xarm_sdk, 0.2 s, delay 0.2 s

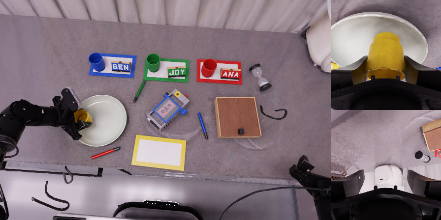R 223 -429 192, 67 -38 -64, 49 87 0, 84. L 370 264 66, 29 -39 -87, 79 61 -1, 53. Camera 152 -26 762, 35 1 -94, 5 -100 1
right.set_servo_cartesian([222.7, -429.4, 192.0, -179.6, 50.3, 150.8])
right.set_gripper_position(837)
left.set_servo_cartesian([369.8, 264.0, 65.7, -179.2, 29.2, 127.8])
left.set_gripper_position(529)

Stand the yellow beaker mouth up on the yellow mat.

right.set_servo_cartesian([222.7, -429.5, 192.2, -179.6, 50.4, 150.7])
right.set_gripper_position(847)
left.set_servo_cartesian([369.9, 262.6, 71.3, -179.3, 29.7, 127.5])
left.set_gripper_position(125)
